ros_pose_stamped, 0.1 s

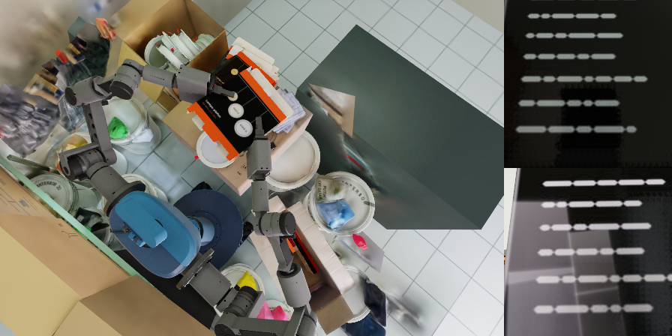R 461 -43 347, 71 71 -1, -13 12 -98, 67. L 470 75 356, 47 -87 -17, 13 -12 98, 41. Camera 224 -233 1113, 17 14 -98, 67 -74 1
right_pose: {position: {x: 0.4605, y: -0.0434, z: 0.3468}, orientation: {x: -0.627, y: 0.330, z: -0.211, w: 0.673}}
right_gripper: {position: 0.0674}
left_pose: {position: {x: 0.4704, y: 0.0754, z: 0.3556}, orientation: {x: 0.735, y: 0.207, z: 0.141, w: 0.630}}
left_gripper: {position: 0.0407}

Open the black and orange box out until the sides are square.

right_pose: {position: {x: 0.4562, y: -0.0484, z: 0.3429}, orientation: {x: -0.628, y: 0.334, z: -0.195, w: 0.675}}
right_gripper: {position: 0.0676}
left_pose: {position: {x: 0.4690, y: 0.0717, z: 0.3508}, orientation: {x: 0.737, y: 0.217, z: 0.135, w: 0.626}}
left_gripper: {position: 0.0278}
